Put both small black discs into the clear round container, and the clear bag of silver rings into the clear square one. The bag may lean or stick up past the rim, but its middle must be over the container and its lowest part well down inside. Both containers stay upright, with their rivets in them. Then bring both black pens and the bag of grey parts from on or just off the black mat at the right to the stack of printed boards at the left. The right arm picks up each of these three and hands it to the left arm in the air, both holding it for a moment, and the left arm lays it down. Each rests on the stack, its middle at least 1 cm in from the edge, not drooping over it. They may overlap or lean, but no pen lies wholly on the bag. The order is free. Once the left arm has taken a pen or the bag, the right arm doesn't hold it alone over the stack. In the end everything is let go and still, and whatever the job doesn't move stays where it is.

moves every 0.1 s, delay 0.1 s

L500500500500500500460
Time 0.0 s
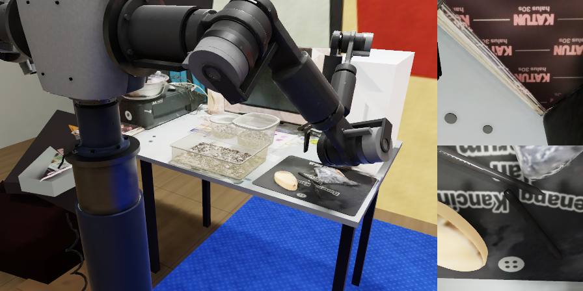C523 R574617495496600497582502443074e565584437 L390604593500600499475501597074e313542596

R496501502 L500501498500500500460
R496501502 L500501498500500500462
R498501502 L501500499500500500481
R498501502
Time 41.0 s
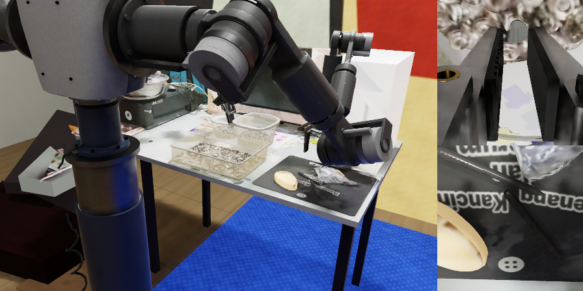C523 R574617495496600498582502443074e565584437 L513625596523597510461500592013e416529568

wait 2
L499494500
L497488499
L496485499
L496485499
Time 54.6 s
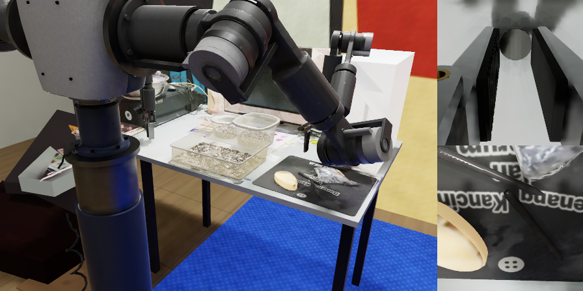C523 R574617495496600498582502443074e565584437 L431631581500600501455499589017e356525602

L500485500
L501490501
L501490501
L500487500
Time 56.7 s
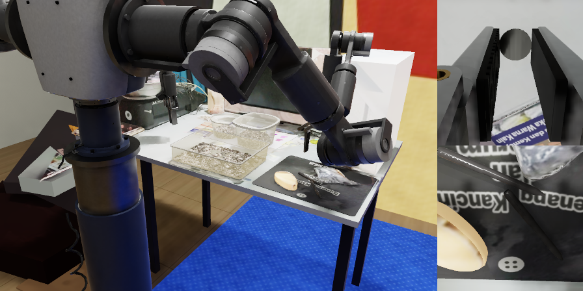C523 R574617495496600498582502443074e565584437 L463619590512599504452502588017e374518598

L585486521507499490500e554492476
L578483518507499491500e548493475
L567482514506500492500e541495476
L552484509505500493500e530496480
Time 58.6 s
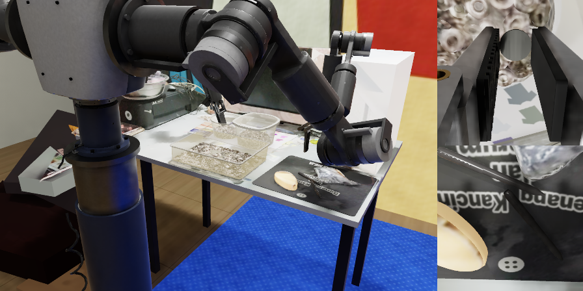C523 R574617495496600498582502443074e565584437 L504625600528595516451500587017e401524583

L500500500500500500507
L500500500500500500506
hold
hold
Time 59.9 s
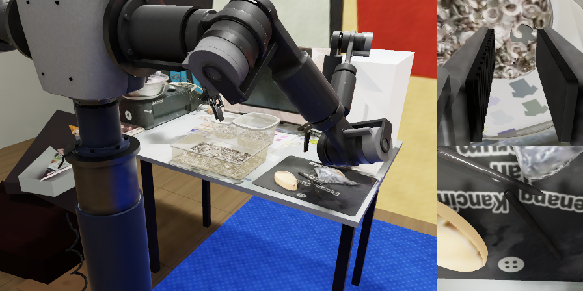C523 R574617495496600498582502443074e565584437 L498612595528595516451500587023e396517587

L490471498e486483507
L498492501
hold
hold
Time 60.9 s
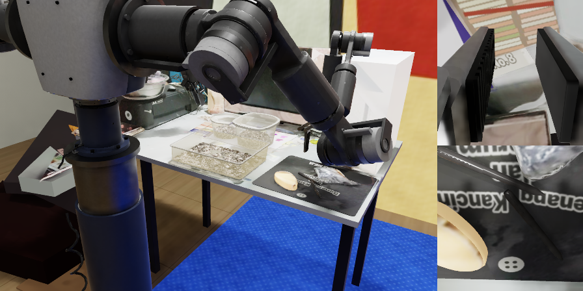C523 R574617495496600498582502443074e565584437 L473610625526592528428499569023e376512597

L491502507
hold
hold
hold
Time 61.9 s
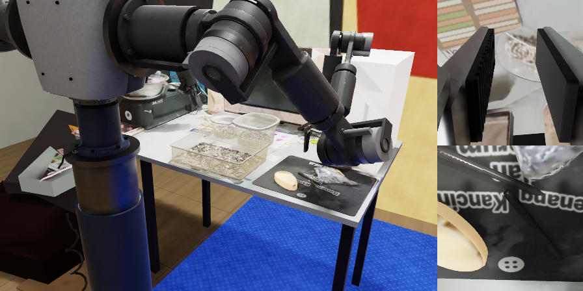C523 R574617495496600498582502443074e565584437 L480617634532591527431502573023e375520598

L525533537505504496500e521534490
L519531536506503496500e519532489
L513525530505502497500e515525490
L506516519503501499500e510516493
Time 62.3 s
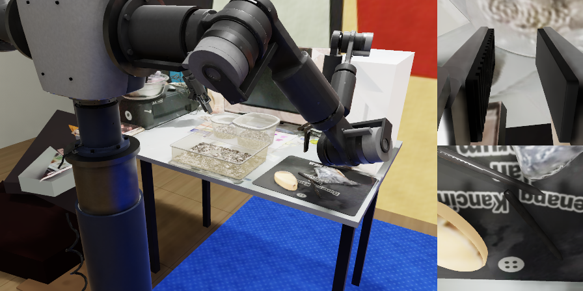C523 R574617495496600498582502443074e565584437 L489628649539586532436500576023e382530594

L502507507e504507497
L500502500
hold
hold
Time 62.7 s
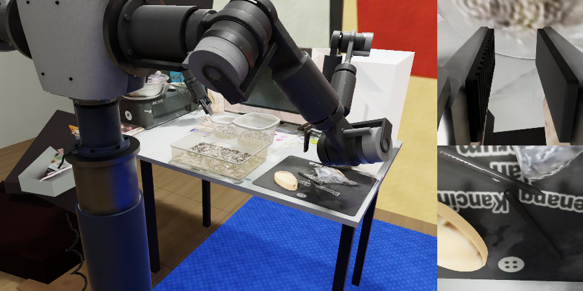C523 R574617495496600498582502443074e565584437 L489630651539586533435500576023e384534593

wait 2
L500506501
L500512500
L500513500
L500510499
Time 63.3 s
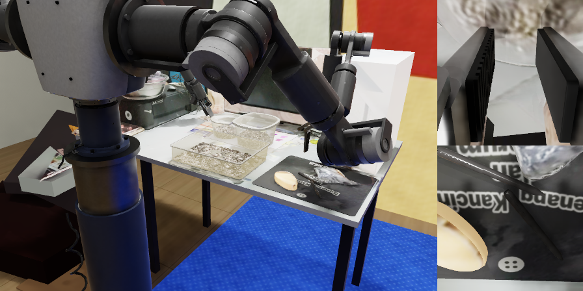C523 R574617495496600498582502443074e565584437 L489633651539586533436500576023e384535592

L500509499
L502505505501500498500
L505502510503500496500
L504502510503500497500
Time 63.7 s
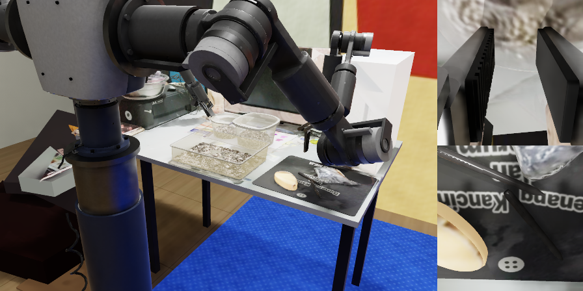C523 R574617495496600498582502443074e565584437 L492634654543583536436500576023e384537592

L496503508
L489503506499500501500
L487502506
L486502502498500503500
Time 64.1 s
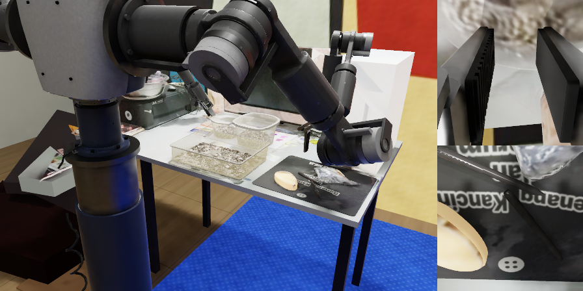C523 R574617495496600498582502443074e565584437 L490634656544583536436501577023e383538592

L485502497496500505500
L488501496496499504500
L488502495497499504500
L486502493497500504500
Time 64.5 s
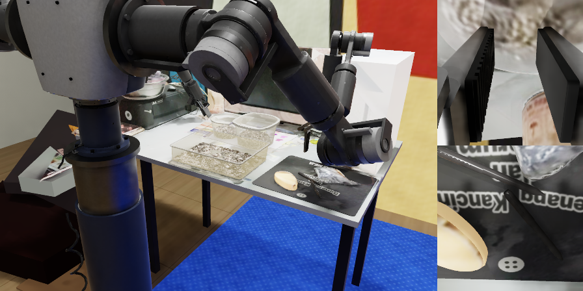C523 R574617495496600498582502443074e565584437 L485634655538587532435500576023e382537593

L490501495498500503500
L489501495497500503500
L487502493496500504500
L488502494497500504500
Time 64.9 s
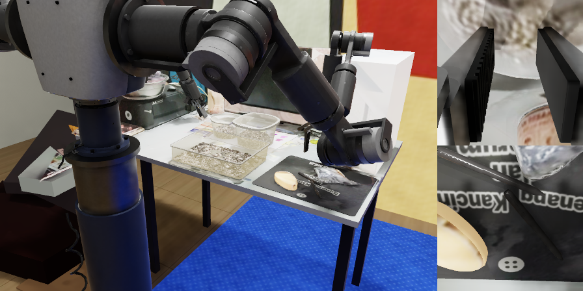C523 R574617495496600498582502443074e565584437 L481634653534590528436501577023e381535594

L488502494497500504500
L486502493497500505500
L486501493497500504500
L490501495498500503500
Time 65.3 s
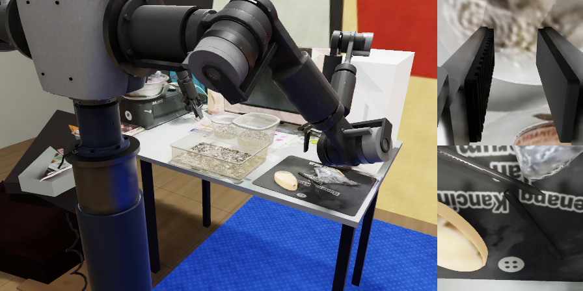C523 R574617495496600498582502443074e565584437 L476634650529593524436500577023e381534594

L491502493497500503500
L491502489497500504500
L490502488497500505500
L491502487496500504500
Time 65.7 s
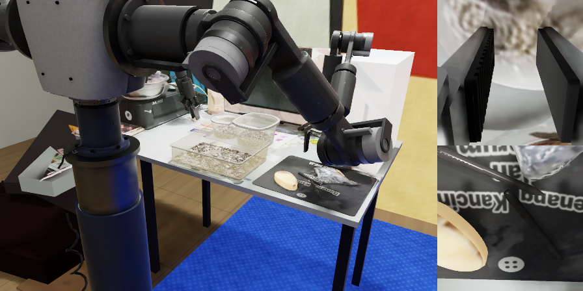C523 R574617495496600498582502443074e565584437 L472634647524595520435500576023e381533594

L494502492497500503500
L494502492498500503500
L492502488498500503500
L492502486498501503500
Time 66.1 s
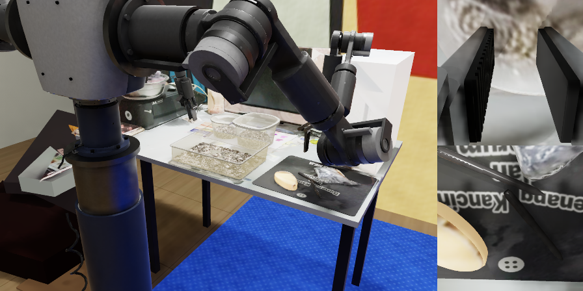C523 R574617495496600498582502443074e565584437 L469635643520596517435500576023e381532595

L491502486498501503500
L491502487497500503500
L491502487498500502500
L491502487
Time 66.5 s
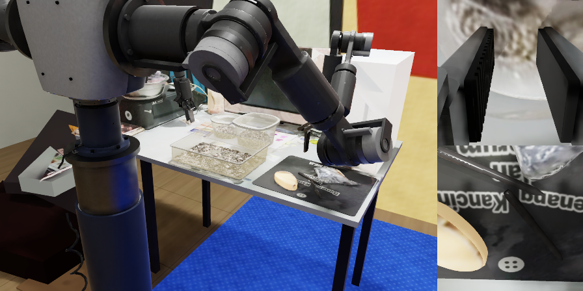C523 R574617495496600498582502443074e565584437 L467635638517597515435500576023e380531595

L490502486499501501500
L500500500500500500500
L500500500500500500500
L497503496
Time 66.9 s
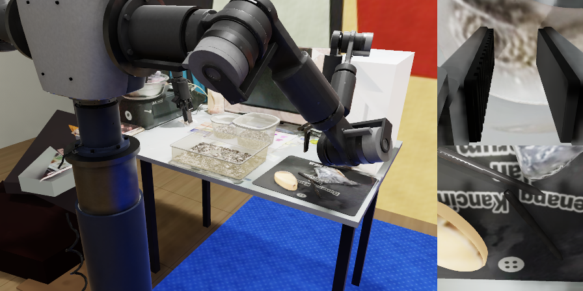C523 R574617495496600498582502443074e565584437 L465635637517597515435500576023e377530596

L499501496
L496502494
L492503489499501501500
L491503487
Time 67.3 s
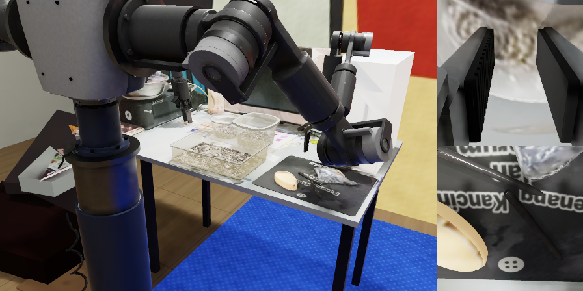C523 R574617495496600498582502443074e565584437 L464635634517598514436500577023e376529597

L492503489499500502500
L492502489
L492501487
L492501486499501501500
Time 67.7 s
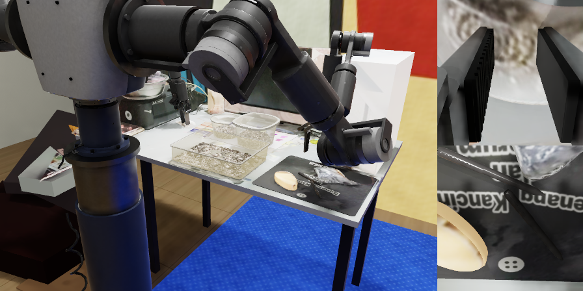C523 R574617495496600498582502443074e565584437 L462635629515598514435500576023e374528598

L492502486
L492502486
L494502491
L494502490499500501500
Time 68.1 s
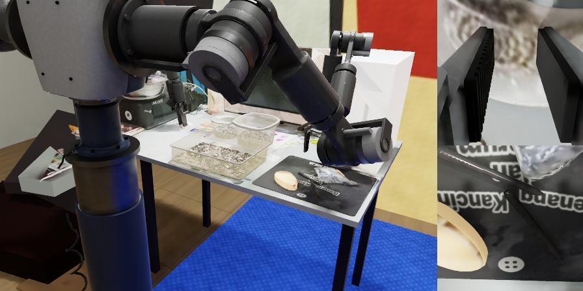C523 R574617495496600498582502443074e565584437 L459635625515598513436500577023e370527599

L494502487
L494501485
L494501485499500502500
L493502485
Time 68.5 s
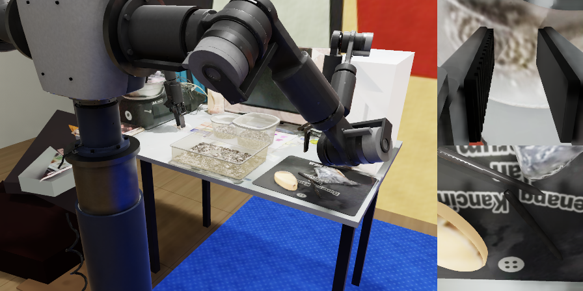C523 R574617495496600498582502443074e565584437 L457635620514598512435500576023e369526600

L495502491
L496501490
L495502487
L494502485
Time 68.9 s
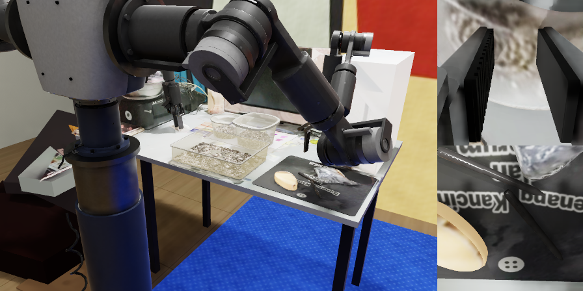C523 R574617495496600498582502443074e565584437 L456635616513598512435500576023e368525600

L494501485499501501500
L494501485
L496502490
L495502490
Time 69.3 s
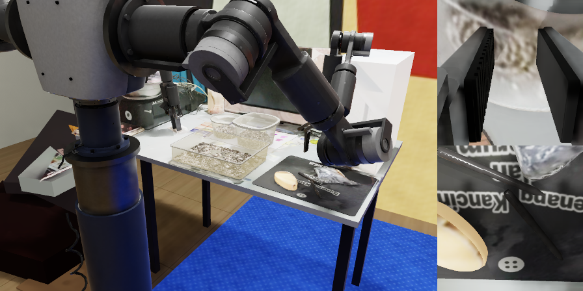C523 R574617495496600498582502443074e565584437 L454635611513599511436500577023e366524601

L494501487499500501500
L493501485
L493502486
L494502485499500501500
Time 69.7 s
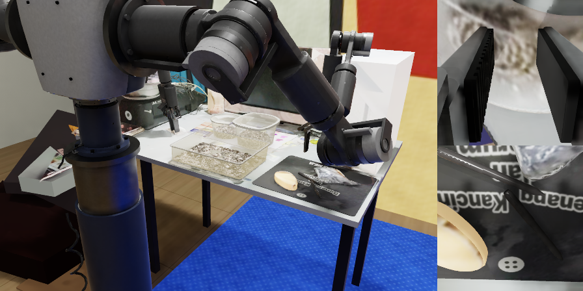C523 R574617495496600498582502443074e565584437 L452635605512599510436500576023e366523601

L496501490
L495501490
L493502488500501501500
L492502486
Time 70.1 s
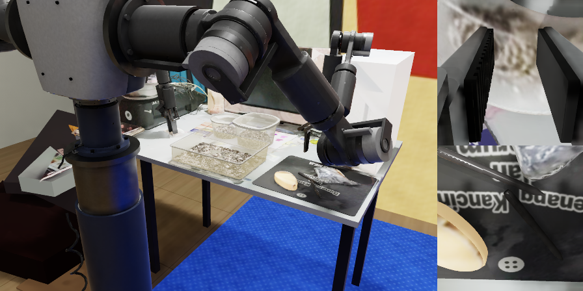C523 R574617495496600498582502443074e565584437 L451635601512599510436500577023e365523601

L492501485499500501500
L492501485
L495502491
L495502491499500501500
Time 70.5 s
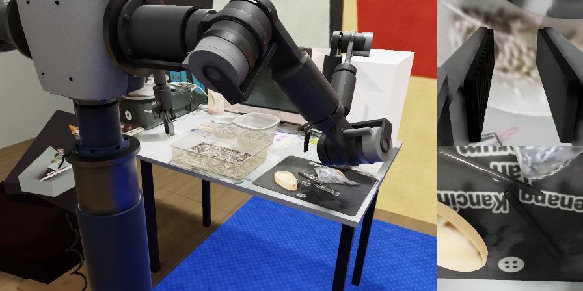C523 R574617495496600498582502443074e565584437 L448635596511599509436500576023e364522601

L493501488
L492501486500501502500
L492502485
L493501485
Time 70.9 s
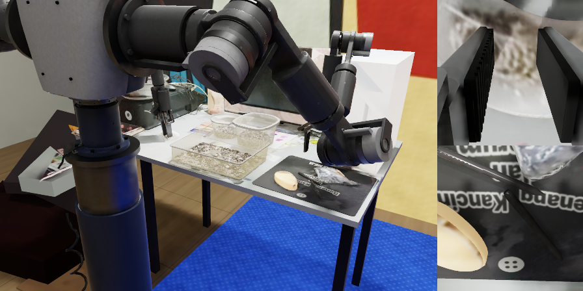C523 R574617495496600498582502443074e565584437 L446635591510599509436500576023e364522601

L495501490
L500500500500500500500
L500500500500500500500
L496503497
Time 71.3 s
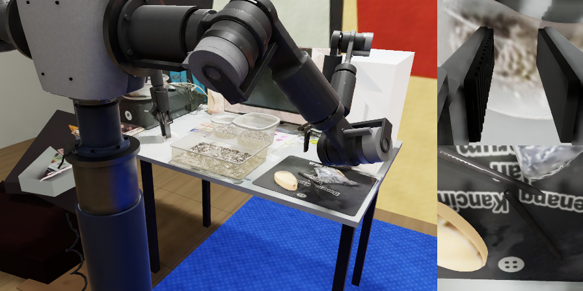C523 R574617495496600498582502443074e565584437 L446635592510599509435499576023e364521601

L498502496
hold
L496501494
L494501488
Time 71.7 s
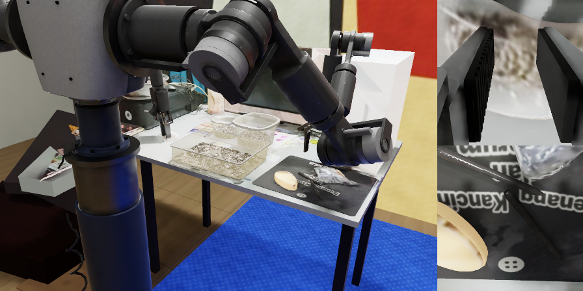C523 R574617495496600498582502443074e565584437 L445635590510599509435499576023e364521601

L493501486499501501500
L493501486
L493501486499500501500
L493501486
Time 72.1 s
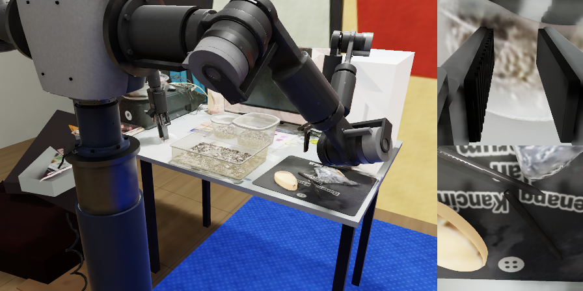C523 R574617495496600498582502443074e565584437 L443635584509599508435500576023e364521601

L494501489499501501500
L494501488
L493501487
L492501486
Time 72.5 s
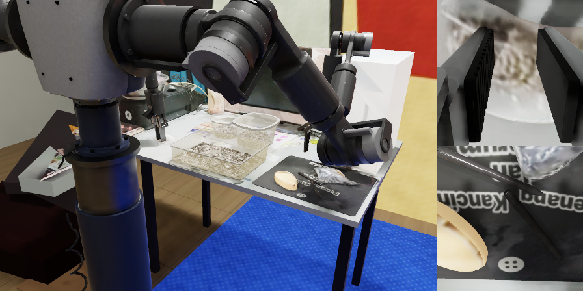C523 R574617495496600498582502443074e565584437 L441636580508599507436500576023e363521601

L492501486499500501500
L493501486
L495501491
L495501490e499508500
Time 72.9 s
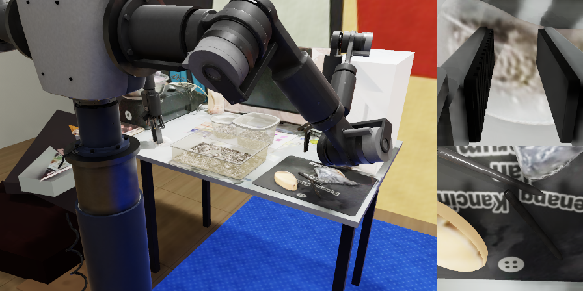C523 R574617495496600498582502443074e565584437 L439636575508599506435500576024e363521601

L494501488499500501500e499509500
L494501486
L494501488
L494501489
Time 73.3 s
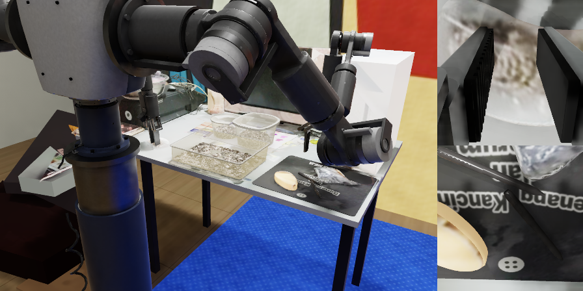C523 R574617495496600498582502443074e565584437 L437636571507600506435500576024e363523601

L495501490
L496501492
L496501493499501501500e500509499
L496501493e499511499
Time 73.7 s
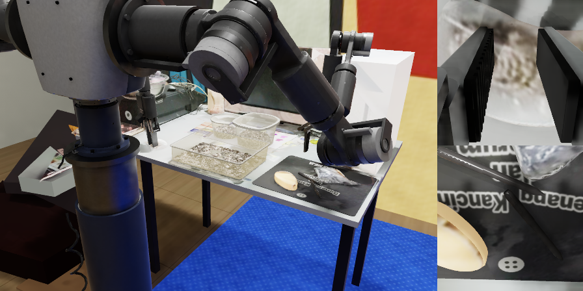C523 R574617495496600498582502443074e565584437 L435636567507600506436500577024e363524601

L497501492
L497501493
L496501494
L497501495
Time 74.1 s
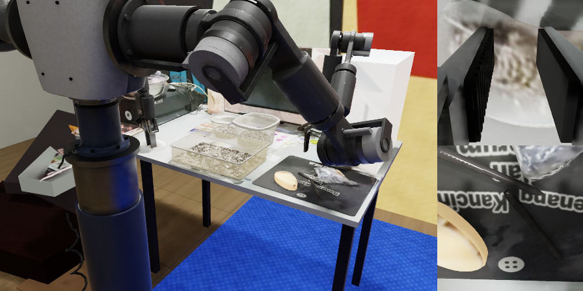C523 R574617495496600498582502443074e565584437 L434636565507600505436500577024e363526601

L497501495e500509499
L497501495e500510499
L497501494
L498501496500500501500
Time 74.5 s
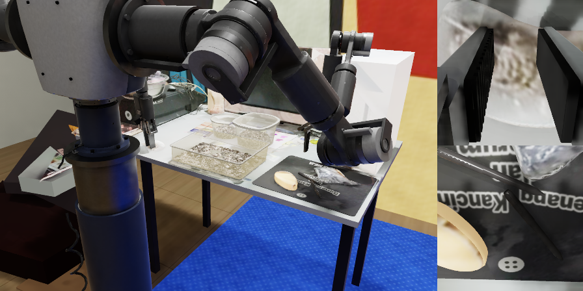C523 R574617495496600498582502443074e565584437 L433636564507600505436500577024e362528601

L498501497
L498501496e499509499
L498501497e497511499
L498502496
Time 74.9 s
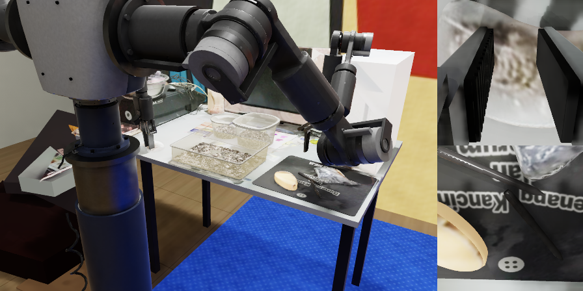C523 R574617495496600498582502443074e565584437 L433636563506600506436499576024e362529601

L498501497
L498501496
L498501496
L497501497
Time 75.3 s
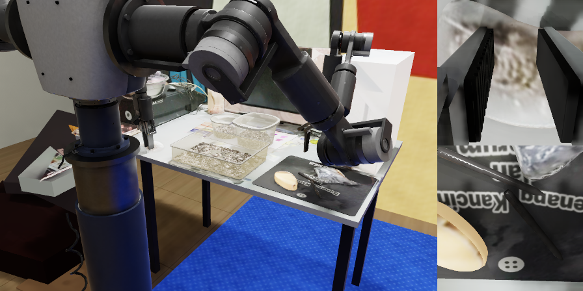C523 R574617495496600498582502443074e565584437 L432636562506600506436500577024e362531601

L497501497e497510499
L498501497e497512499
L499501496
L499501498
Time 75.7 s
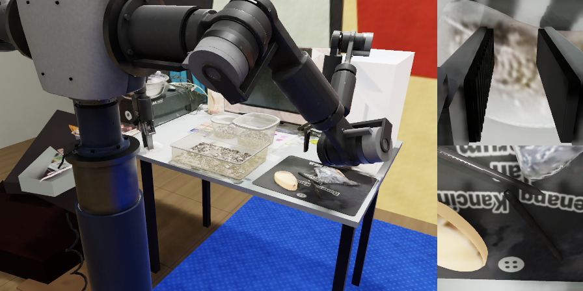C523 R574617495496600498582502443074e565584437 L432636561506600506436499577024e362533601

L498501499
L498501499
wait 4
L500495500
L500489500
L501490501
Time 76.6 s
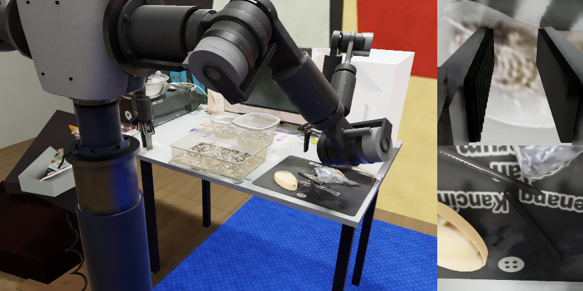C523 R574617495496600498582502443074e565584437 L431635560505600505436499577024e362533601

L505494505
L509498509e500506499
L511499511e501508499
L509500507
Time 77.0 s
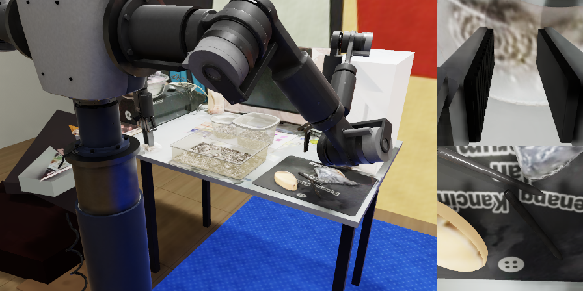C523 R574617495496600498582502443074e565584437 L434633563505600505436499577024e362533601

L506505506
L504511505
L501511502
L499509500
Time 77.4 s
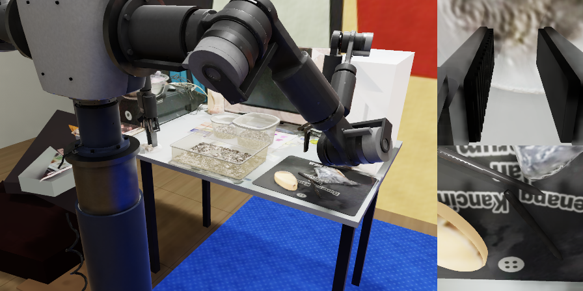C523 R574617495496600498582502443074e565584437 L435635565505600505436499577024e362535600

L496504495
L492502490e496510499
L490502488e495512498
L490503486
